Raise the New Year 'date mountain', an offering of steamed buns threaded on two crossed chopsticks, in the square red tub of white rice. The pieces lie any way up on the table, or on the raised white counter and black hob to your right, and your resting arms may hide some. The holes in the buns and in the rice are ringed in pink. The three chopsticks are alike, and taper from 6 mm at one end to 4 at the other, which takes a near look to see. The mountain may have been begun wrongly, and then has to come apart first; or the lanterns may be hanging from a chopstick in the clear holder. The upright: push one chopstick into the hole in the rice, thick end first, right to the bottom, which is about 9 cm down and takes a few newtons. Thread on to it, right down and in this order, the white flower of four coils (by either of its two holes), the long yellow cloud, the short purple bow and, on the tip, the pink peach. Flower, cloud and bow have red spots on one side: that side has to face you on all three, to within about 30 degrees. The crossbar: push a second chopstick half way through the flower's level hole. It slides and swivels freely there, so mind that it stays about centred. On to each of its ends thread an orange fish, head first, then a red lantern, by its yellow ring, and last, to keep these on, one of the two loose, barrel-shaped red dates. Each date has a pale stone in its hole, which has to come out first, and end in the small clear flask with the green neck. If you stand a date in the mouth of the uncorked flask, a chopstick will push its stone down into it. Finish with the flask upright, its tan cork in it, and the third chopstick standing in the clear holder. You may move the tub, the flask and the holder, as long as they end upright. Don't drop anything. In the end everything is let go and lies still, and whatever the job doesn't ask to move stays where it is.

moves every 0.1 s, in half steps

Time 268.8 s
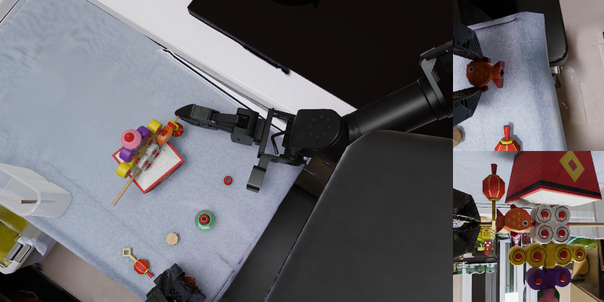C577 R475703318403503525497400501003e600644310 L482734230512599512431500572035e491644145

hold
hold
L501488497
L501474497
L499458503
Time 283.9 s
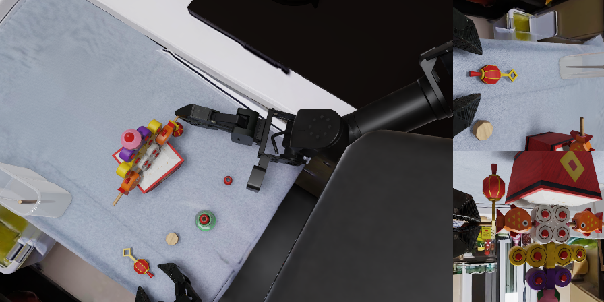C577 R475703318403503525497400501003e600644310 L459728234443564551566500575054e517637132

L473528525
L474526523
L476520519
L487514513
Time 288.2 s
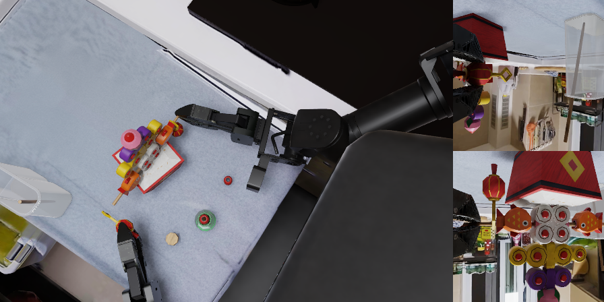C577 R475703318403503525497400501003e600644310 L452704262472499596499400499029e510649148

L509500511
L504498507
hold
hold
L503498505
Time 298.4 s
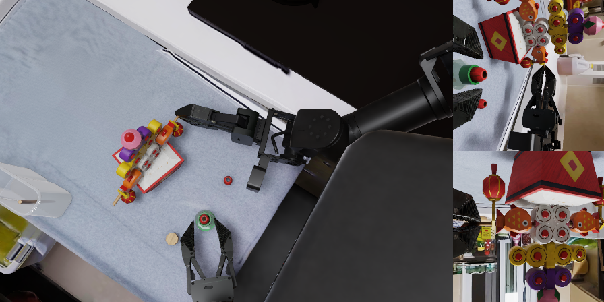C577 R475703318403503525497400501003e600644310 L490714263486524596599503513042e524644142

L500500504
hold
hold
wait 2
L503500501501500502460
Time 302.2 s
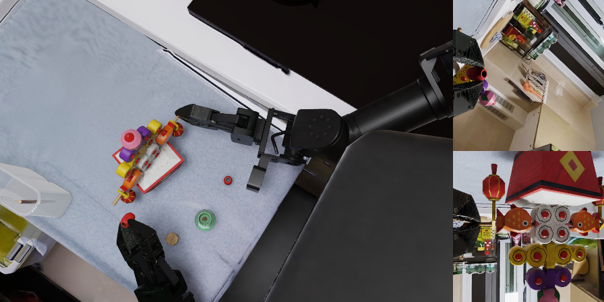C577 R475703318403503525497400501003e600644310 L455687261459467585576436512019e512653156

L449532500520500437490
L450538497518498436490
L449540496513494436490
L454542497512494437490
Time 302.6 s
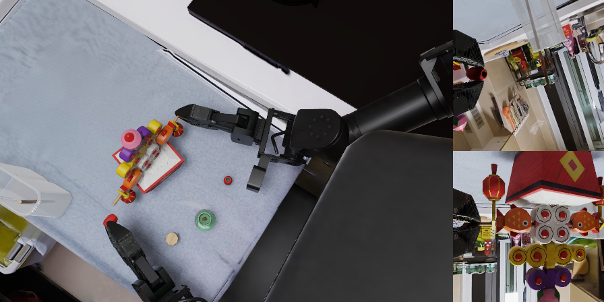C577 R475703318403503525497400501003e600644310 L444696261443482580535407504019e511652153

L456542496510494438490
L466534497506494452490
L474522499506494466490
L491514508504496479490
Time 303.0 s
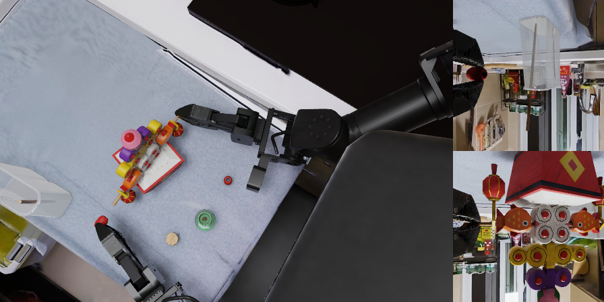C577 R475703318403503525497400501003e600644310 L438703261436498577503400500019e510651151

L502504515501498490490
L509500518
L509500515
L503498510
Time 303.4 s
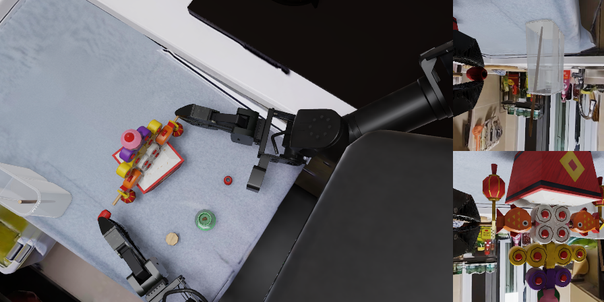C577 R475703318403503525497400501003e600644310 L440704264436500577500400500019e512651153

hold
hold
hold
L501498502
L504498502
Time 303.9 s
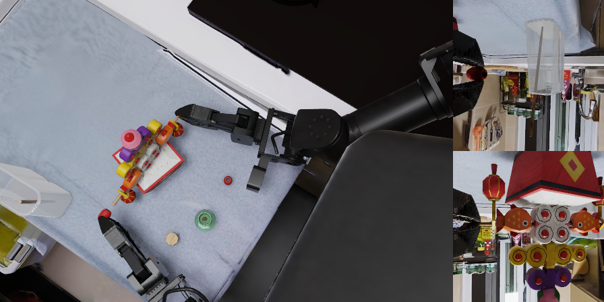C577 R475703318403503525497400501003e600644310 L440704264436500577500400500019e512652153

L508498505
L508500505
L508500505498500501490
L508500505
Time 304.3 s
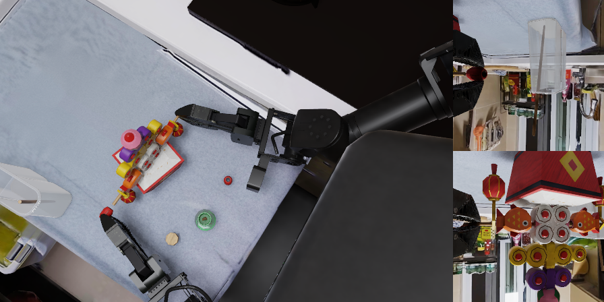C577 R475703318403503525497400501003e600644310 L441703265436500577501400501019e512652154

L508500505
L508500505
L506500506
L506500506
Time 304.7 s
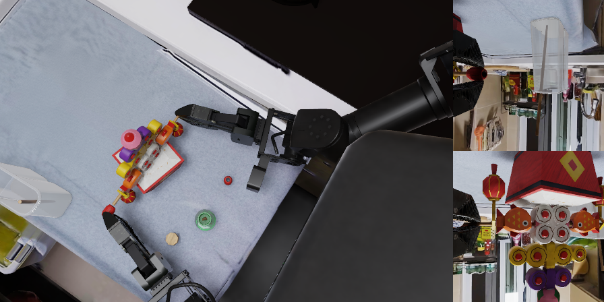C577 R475703318403503525497400501003e600644310 L442703266436500577501400501019e513652154

L505500504
L503500505
L505500509
L509500511
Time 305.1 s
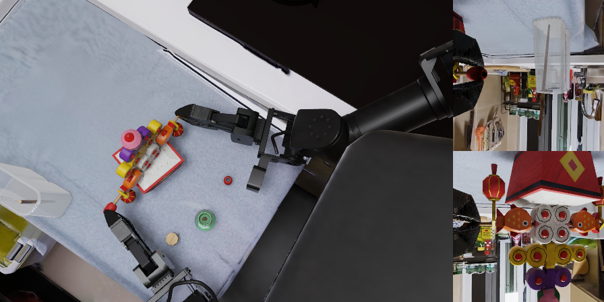C577 R475703318403503525497400501003e600644310 L443703268436500577501400501019e513652155

L508502509
L508502509
L507500512
L505500509
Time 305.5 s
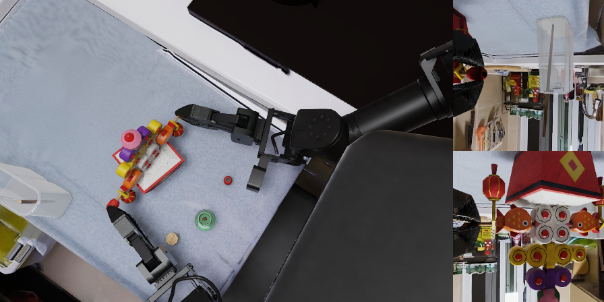C577 R475703318403503525497400501003e600644310 L444703270436500577501400501019e514653156

L508500509
L509502511
L508502509
L508502509
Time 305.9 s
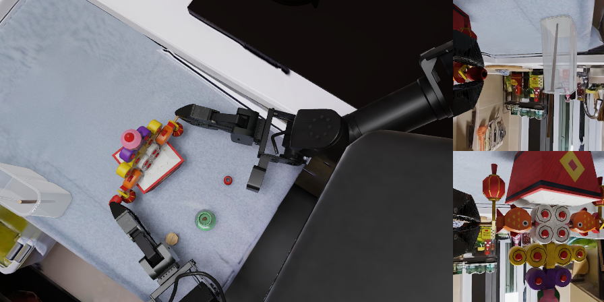C577 R475703318403503525497400501003e600644310 L445703271436500577501400500019e515653158

L509502511
L508502509
L503502505e488500500
Le489500497
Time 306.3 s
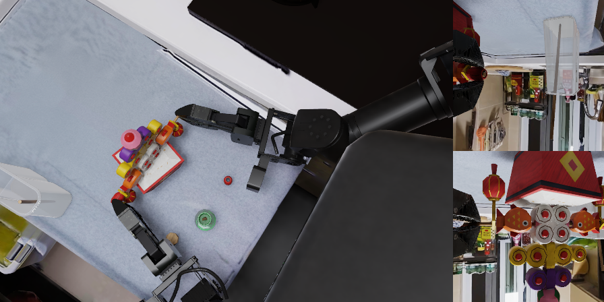C577 R475703318403503525497400501003e600644310 L446703273436500576500400501019e514654158

hold
hold
hold
L502500499500500500531
L502500499500500500531
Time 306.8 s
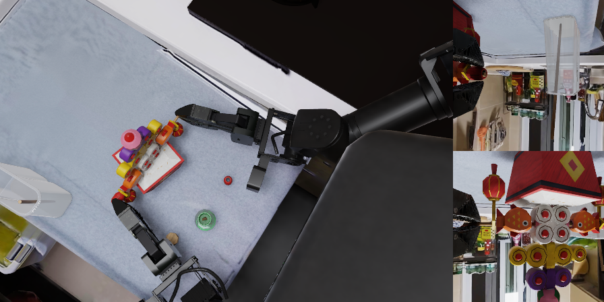C577 R475703318403503525497400501003e600644310 L446703273436500577500400501030e514654158

L500500500500500500527
L500500500500500500511
hold
hold
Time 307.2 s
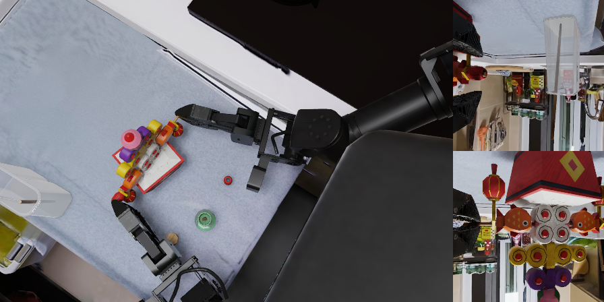C577 R475703318403503525497400501003e600644310 L446703273436500577500400501048e514653158

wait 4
L510500489
L519500477
L533502462
L540502453
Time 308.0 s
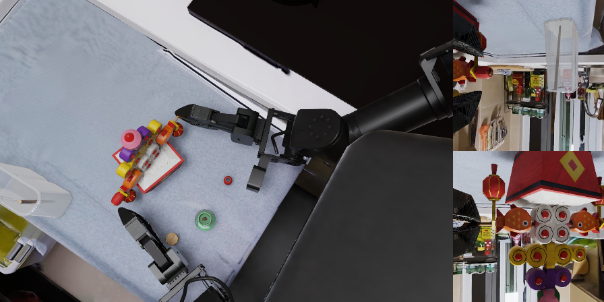C577 R475703318403503525497400501003e600644310 L451703268436500577501400500048e516652154

L532502464491502505500
L520502479486502511500
L519498484476506522500
L525500483465510530500
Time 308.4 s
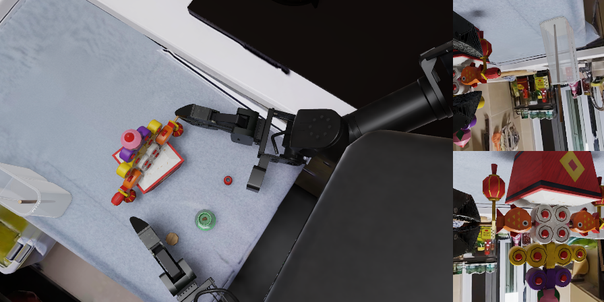C577 R475703318403503525497400501003e600644310 L455703263438503579514402515048e517649149

L532502476457512537500
L541506471452514540500
L547516465450514541500
L547520462453512542500
